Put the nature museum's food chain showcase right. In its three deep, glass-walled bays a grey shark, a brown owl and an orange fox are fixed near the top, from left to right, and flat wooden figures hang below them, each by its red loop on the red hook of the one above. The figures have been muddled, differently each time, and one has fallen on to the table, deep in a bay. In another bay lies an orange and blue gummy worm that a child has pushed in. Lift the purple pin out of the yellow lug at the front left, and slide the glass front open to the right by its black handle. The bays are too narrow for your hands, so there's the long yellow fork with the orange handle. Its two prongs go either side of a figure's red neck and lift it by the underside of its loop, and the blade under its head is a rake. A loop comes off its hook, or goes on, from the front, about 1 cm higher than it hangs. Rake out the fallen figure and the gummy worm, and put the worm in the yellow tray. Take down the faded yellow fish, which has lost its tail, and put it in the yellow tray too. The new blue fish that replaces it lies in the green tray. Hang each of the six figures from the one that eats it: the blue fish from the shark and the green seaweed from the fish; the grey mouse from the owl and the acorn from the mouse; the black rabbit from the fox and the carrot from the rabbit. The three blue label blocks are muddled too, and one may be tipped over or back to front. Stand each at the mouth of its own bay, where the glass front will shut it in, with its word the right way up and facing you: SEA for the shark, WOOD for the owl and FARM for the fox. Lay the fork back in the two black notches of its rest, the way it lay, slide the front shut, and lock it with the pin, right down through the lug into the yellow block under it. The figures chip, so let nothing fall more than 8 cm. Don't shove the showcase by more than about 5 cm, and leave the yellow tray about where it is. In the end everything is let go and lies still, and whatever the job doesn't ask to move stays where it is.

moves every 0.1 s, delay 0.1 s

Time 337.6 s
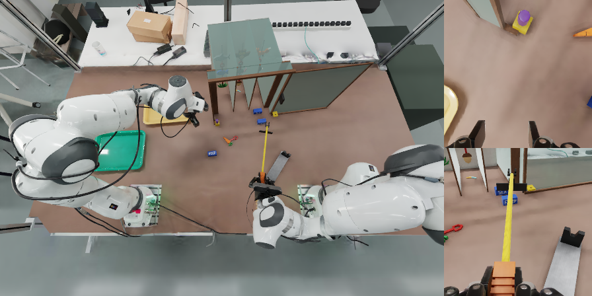C572 R547726285514555582599500483022e614599253 L453731361502600499555499417047e390603281

L523492480501500503500
L526493483501500503500
L529495486501501503500
L535497485502501503500
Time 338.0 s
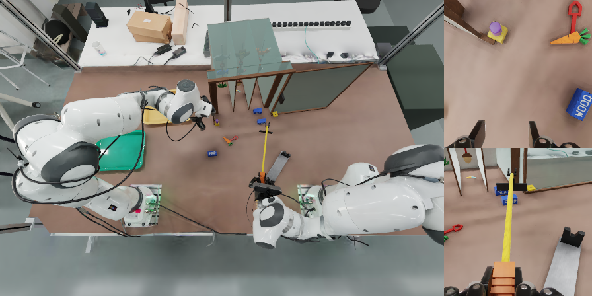C572 R547726285514555582599500483022e614599253 L462729355502600499553498415047e392603280

L528500490502501503500
L531504492501501503500
L534507494501501504500
L540509495501501504500
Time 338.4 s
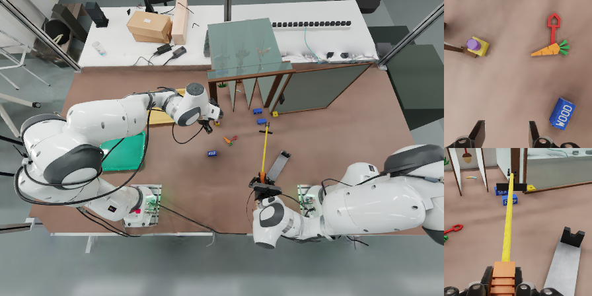C572 R547726285514555582599500483022e614599253 L472728350502600500551498414047e395603280

L532508497501500504500
L535510498501501503500
L537511501501501503500
L542512502501501503500
